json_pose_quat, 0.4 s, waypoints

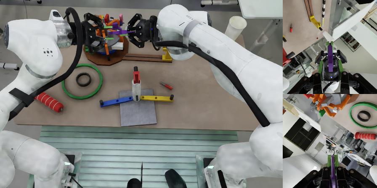R 466 74 323, 24 85 -46, -78 -11 -61, 5. L 419 124 374, 47 -73 -49, 79 11 60, 35. Camera -150 0 1036, 44 0 -90, 2 -100 1
{"right": {"position": [0.466, 0.074, 0.323], "rotation": [0.500, -0.733, 0.439, 0.137], "gripper": 0.005}, "left": {"position": [0.419, 0.124, 0.374], "rotation": [0.500, 0.666, 0.551, -0.059], "gripper": 0.035}}

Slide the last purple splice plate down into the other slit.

{"right": {"gripper": 0.000}, "left": {"position": [0.421, 0.122, 0.373], "rotation": [0.501, 0.665, 0.550, -0.059], "gripper": 0.000}}
